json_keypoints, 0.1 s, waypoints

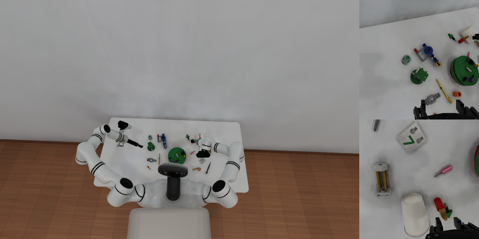R 465 -151 95, 47 15 -87, -14 99 9, 30. L 371 270 205, 10 -45 -89, -47 -81 36, 62. Camera -149 -22 1473, 50 0 -86, 1 -100 1
{"right": {"points": [408.2, -168.7, 199.3, 468.1, -175.8, 92.6, 461.3, -126.6, 97.1]}, "left": {"points": [359.6, 324.0, 311.8, 352.3, 236.8, 220.1, 390.7, 303.0, 190.6]}}

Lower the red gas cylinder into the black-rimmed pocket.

{"right": {"points": [408.5, -163.8, 190.8, 470.9, -171.9, 85.6, 460.4, -123.6, 87.3]}, "left": {"points": [359.2, 324.3, 311.5, 352.3, 236.9, 219.8, 390.8, 303.2, 190.5]}}
